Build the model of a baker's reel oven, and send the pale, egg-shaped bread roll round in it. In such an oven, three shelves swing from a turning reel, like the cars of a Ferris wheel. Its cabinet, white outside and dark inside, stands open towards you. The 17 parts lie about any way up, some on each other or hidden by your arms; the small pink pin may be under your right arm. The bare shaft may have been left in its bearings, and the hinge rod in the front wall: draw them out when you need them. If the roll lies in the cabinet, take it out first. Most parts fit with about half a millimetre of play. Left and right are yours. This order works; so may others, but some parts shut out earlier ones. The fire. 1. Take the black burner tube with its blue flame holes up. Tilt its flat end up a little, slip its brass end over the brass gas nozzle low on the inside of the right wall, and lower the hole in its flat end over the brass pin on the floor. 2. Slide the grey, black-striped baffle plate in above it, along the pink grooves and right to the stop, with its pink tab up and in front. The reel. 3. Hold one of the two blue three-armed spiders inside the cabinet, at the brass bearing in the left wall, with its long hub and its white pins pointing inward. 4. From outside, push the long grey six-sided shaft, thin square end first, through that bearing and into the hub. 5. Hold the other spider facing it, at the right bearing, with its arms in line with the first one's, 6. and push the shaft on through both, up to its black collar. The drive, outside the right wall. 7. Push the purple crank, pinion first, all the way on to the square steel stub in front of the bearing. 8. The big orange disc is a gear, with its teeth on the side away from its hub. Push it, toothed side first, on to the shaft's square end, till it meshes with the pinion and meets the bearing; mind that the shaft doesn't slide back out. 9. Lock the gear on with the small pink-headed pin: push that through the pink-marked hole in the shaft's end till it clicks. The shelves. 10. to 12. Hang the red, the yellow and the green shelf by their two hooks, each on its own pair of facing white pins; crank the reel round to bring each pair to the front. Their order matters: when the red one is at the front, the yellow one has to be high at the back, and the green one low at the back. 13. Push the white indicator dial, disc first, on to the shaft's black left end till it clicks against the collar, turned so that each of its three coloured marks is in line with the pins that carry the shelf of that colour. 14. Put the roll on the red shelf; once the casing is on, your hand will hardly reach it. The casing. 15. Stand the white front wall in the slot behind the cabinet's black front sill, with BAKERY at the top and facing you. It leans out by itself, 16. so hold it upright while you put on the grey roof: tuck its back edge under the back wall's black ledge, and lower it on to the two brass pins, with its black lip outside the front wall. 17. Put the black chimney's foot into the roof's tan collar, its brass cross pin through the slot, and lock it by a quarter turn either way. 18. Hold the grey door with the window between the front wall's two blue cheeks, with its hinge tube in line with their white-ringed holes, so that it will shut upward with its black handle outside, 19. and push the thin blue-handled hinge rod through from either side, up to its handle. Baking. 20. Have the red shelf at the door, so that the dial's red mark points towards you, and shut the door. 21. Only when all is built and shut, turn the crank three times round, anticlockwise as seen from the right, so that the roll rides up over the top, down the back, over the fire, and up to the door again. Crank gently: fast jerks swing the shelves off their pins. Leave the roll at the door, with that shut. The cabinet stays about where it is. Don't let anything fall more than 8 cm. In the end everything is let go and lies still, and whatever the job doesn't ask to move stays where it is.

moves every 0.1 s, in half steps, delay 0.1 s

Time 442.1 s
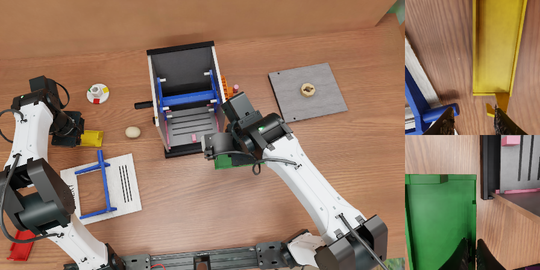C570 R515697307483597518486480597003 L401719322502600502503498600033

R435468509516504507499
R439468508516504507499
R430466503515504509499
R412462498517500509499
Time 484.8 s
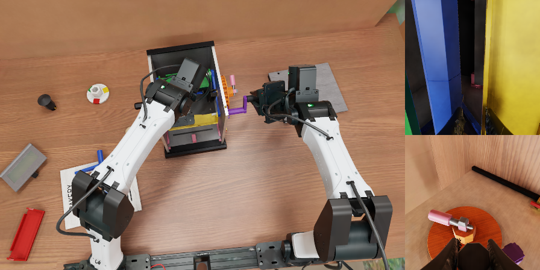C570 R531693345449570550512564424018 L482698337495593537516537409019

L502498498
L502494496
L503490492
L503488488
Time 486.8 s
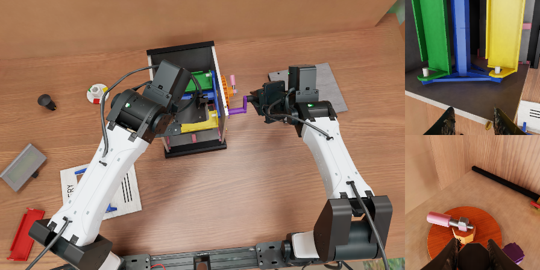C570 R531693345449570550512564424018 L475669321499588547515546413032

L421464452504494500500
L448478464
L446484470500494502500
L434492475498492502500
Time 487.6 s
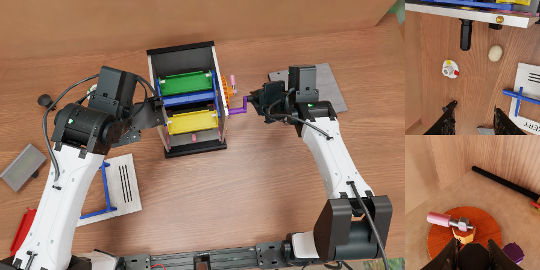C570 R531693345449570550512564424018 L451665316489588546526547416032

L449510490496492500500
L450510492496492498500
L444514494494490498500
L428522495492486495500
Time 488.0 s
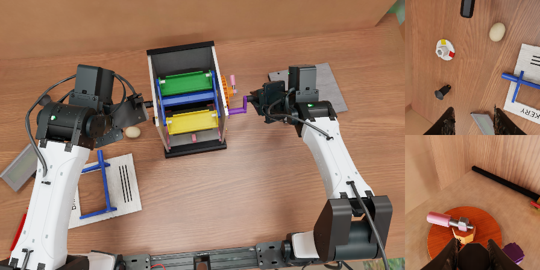C570 R531693345449570550512564424018 L439668316483590540533544417032

L452520497494492496500
L454526495492494493500
L448532492490492493500
L433538489488488493500
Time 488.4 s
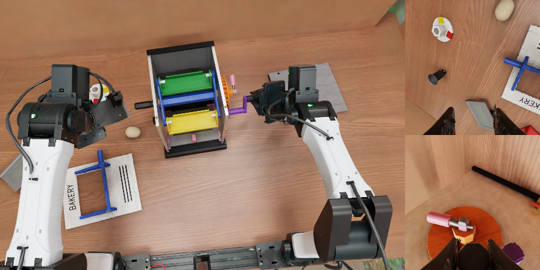C570 R531693345449570550512564424018 L427671315479591536541542419032

L456532493492494493500
L459530489493494491500
L453532485493492491500
L437536481491488491500
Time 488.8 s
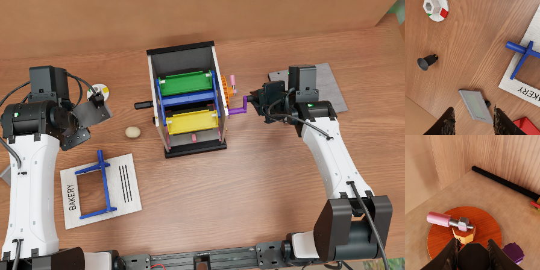C570 R531693345449570550512564424018 L416675314476592530549538421032

L457530485493492491500
L459530483493492491500
L454532477495492490500
L440536472493488489500
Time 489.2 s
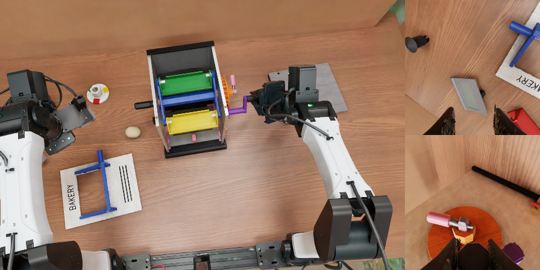C570 R531693345449570550512564424018 L406679310475594523556534425032

L460530477495492490500
L464530477495494490500
L460532471495492488500
L447536462495486488500
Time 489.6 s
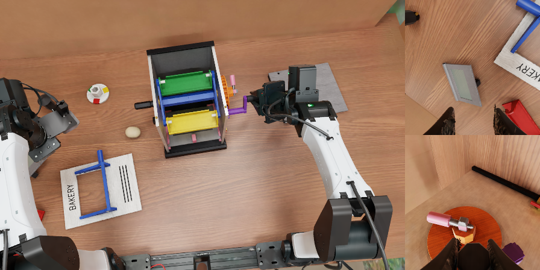C570 R531693345449570550512564424018 L396683306475595517564530429032

L464530473497492490500
L468530470497492488500
L464532465497492488500
L451536454495486486500
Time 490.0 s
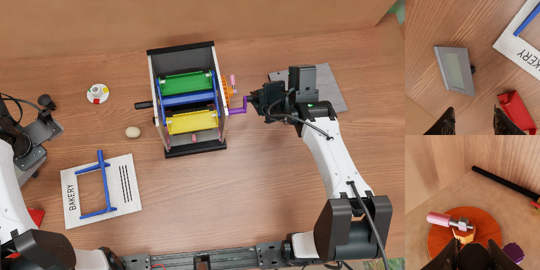C570 R531693345449570550512564424018 L387687300476596512571526435032

L468530468497492488500
L473530464499492488500
L471532458501490488500
L460534447499486486500
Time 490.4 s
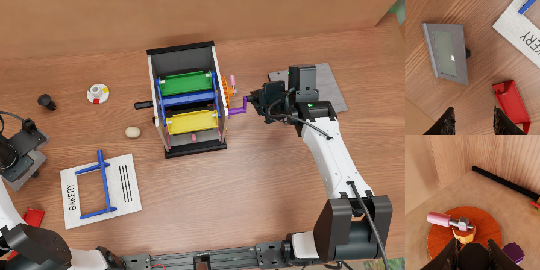C570 R531693345448570550512564424018 L378692292478597506578521441032

L475526462499492488500
L479528462501492486500
L477532454501490486500
L468536442501486484500
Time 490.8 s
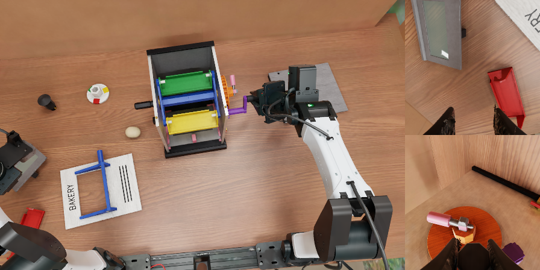C570 R531693345448570550512564424018 L371695284481598502584517448032

L481530459503492486500
L485530459503492486500
L485530453505490486500
L480536438503486486500
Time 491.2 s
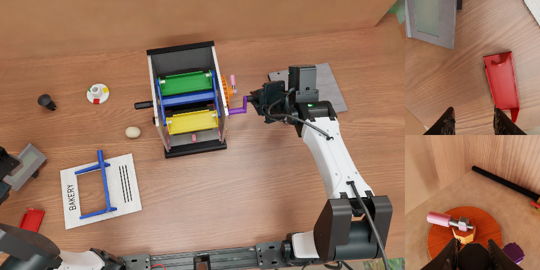C570 R531693345448570550512564424018 L365699274486599499589513456032

L489528455505490488500
L493528457505492486500
L492530451507490486500
L489536435507484484500
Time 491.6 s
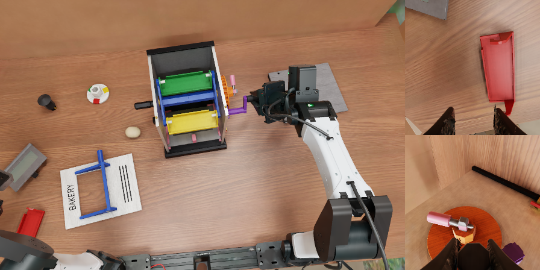C570 R531693345448570550512564424018 L361703264490599497593509465032

L495530454507490488500
L499532462507492488500
L503534464509492489500
L503538460507492488500
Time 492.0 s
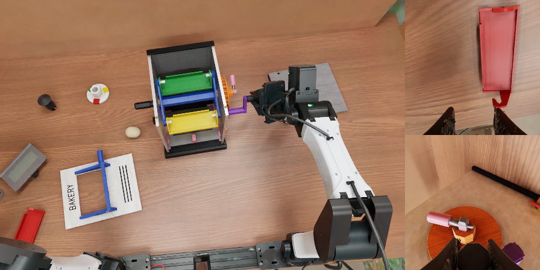C570 R531693345448570550512564424018 L358708254494600496597505474032

L504532470507494490500
L507530484509498493500
L507530490509498493500
L510530495509498493500
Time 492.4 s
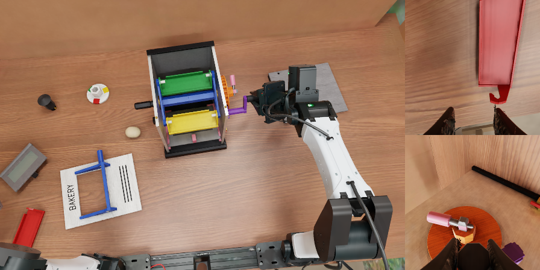C570 R531693345448570550512564424018 L357712248497600495598502480032

L510528497509500493500
L510522499509500493500
L508518501508500495500
L510520505508502495500
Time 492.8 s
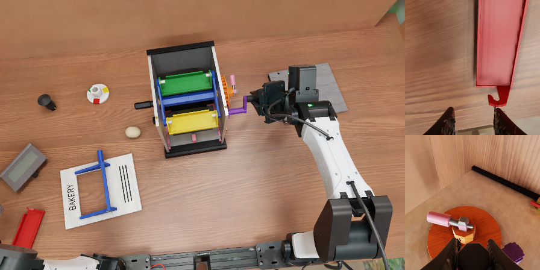C570 R531693345448570550512564424018 L356716246498600496598501482032

L511522509508502495500
L511522509508502495500
L511518509508502495500
L511512509508502497500
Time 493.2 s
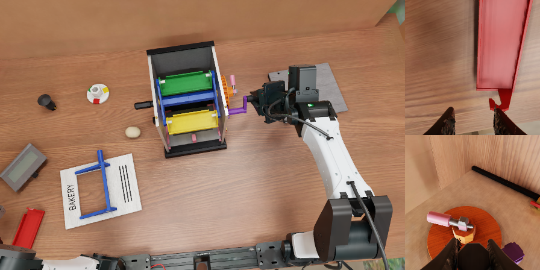C570 R531693345448570550512564424018 L356718245499600496598501482032

L509508509508502497500
L511506509508502497500
L509504509508502497500
L509504509508502497500
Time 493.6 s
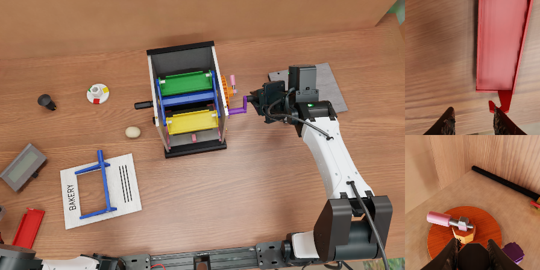C570 R531693345448570550512564424018 L357719245499600496598501482032

L509504509508502497500
L509504509508502497500
L509504509508502497500
L507502509506502496500
L504500506
hold
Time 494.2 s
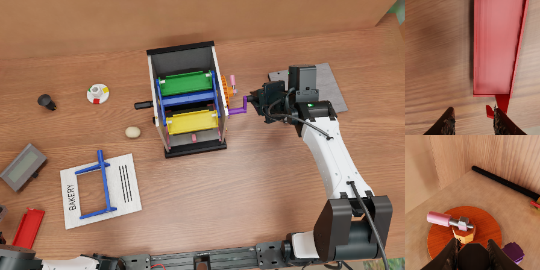C570 R531693345448570550512564424018 L357719246500600498598499481032

hold
hold
hold
R500496498 L500504500
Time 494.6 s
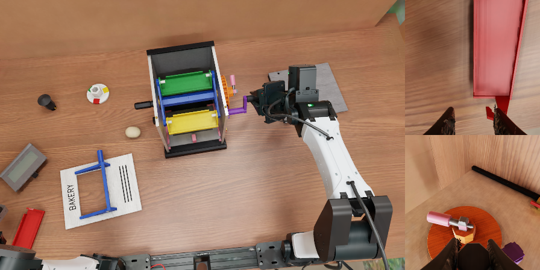C570 R531693345448570550512564424018 L358719247500600499598499481032

R500492496 L500510500
R501486488 L500524500
R503480480 L502538500
R504480468 L506550498
R507480456 L506556498
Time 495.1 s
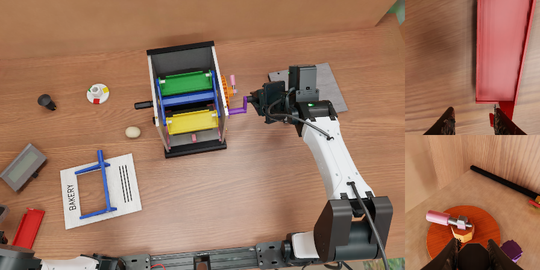C570 R531693344449571549512562423018 L357723247499600500598501481032

R508488448 L506552498
R510494441 L506546498
R510506439 L504538498
R510514441 L504534500
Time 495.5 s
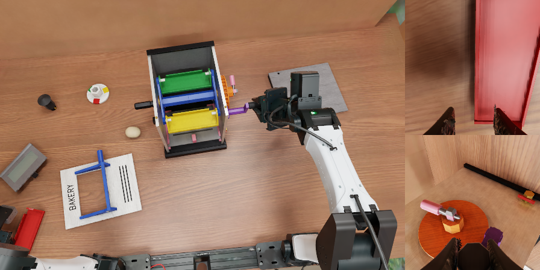C570 R532693338449571549512562423018 L357731247500600499598500481032

R508524442 L504528500
R508534442 L504524500
R508544446 L502518500
R508556446494496500500 L502516500
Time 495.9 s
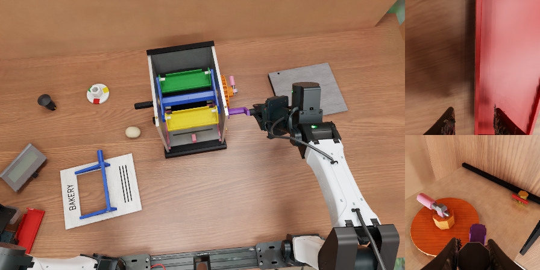C570 R533694335449568553511566426018 L357735247500600499598500481032

R507568452492496499500 L504512500
R505582456488496499500 L504508500
R505596464484496499500 L504506500
R504610468480496497500 L502506500
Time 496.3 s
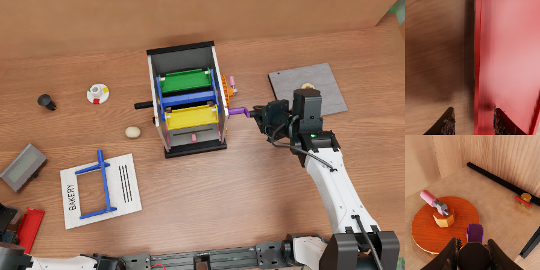C570 R533695334448563557511571431018 L358736247500600499598499481032

R502624476476498496500 L502506500
R501640480468498494500 L502506500
R504648466460500493500 L502506500
R508652450455500491500 L502506500
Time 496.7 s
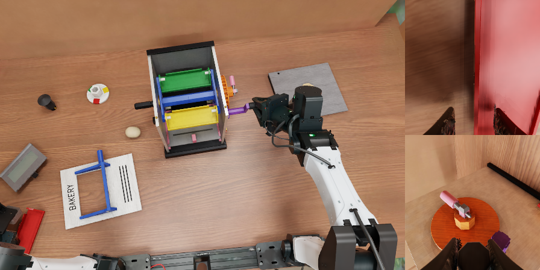C570 R532692340446555563510579440018 L358736247500600499598500481032

R508652438453500491500 L502504500
R508652438453500489500
R508652438453500489500
R508652438453500489500
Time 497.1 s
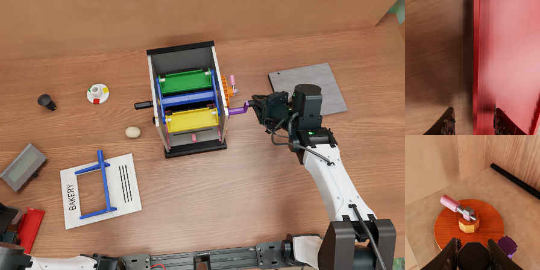C570 R532692341445554564509580440018 L358736247501600499598499481032

R508652438453500489500
R509652436453500491500
R509652436453500489500
R509652436453500489500
R509652436453500489500
R509652436453500489500
R509652436453500489500
R500500500500500500500
hold
R500510496
R502512496
R500512496
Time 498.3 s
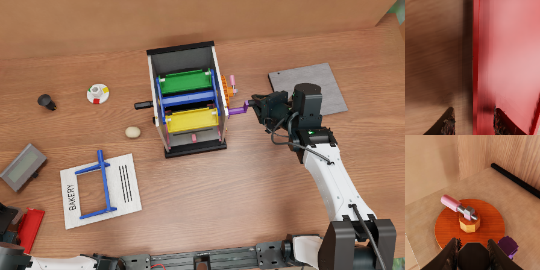C570 R532692341445555564510579440018 L358736247501600499598499481032

R502512496
R500512496
R500512496
R500512496
R500512496
R500512496
R500512496
R500512496
R502512496
R502510496
R502512496
R500512496
R500512496
R502512496
R500512496
R502510496
R502512496
R502512496
R502512496
R500510496
R504514498490502497500
R508516501482502495500
R512518505475504492500
R513522509473506490500
R517524511473508488500
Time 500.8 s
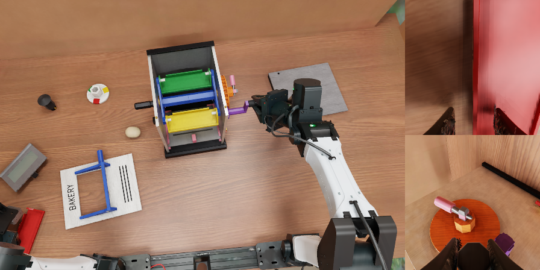C570 R532692341446562557510572432018 L358736246501600499598499481032

R519524515479508486500
R521526520483508487500
R523526518487508489500
R524526508491508489500
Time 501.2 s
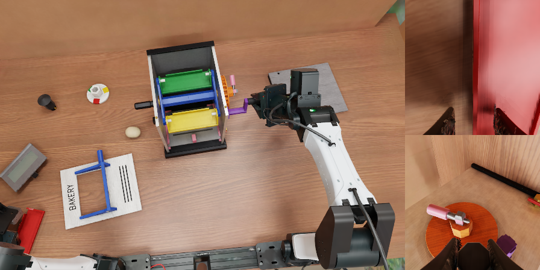C570 R532693343448569550512564424018 L358736246501600499598499481032

R524524500495508490500
R525522494495508490500
R527522488495508490500
R527522482495508490500
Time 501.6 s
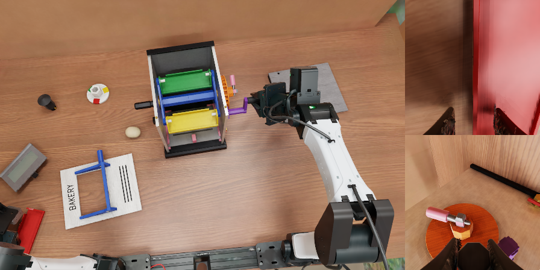C570 R531693343448569549512563424018 L358736246501600499598499481032

R528522476495508490500
R528522472495508490500
R528522468495508490500
R529522466495508490500
R529522466495508492500
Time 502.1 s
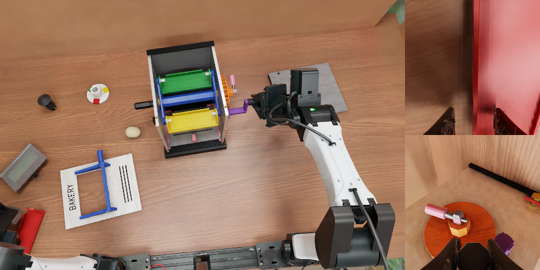C570 R532692341448570549512563423018 L358736246501600499598499481032

R529524466495508492500
R529526466495506492500
R529528464495506492500
R529530464495506492500
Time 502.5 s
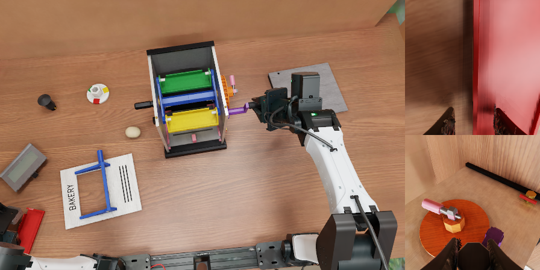C570 R532692339449570550512563423018 L358736246501600499598499481032

R529532464495506492500
R529532466495506492500
R526534468497506492500
R526536468497506492500
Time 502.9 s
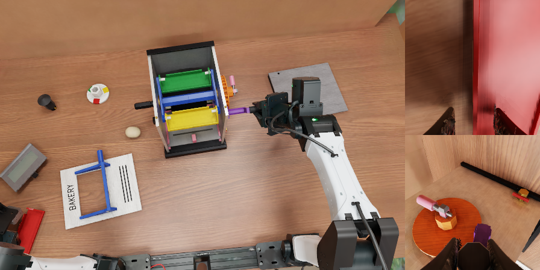C570 R533693336449570550512563423018 L358736246501600499598499481032

R528538468495506492500
R527540466493506491500
R526540468495506492500
R526544468493506491500
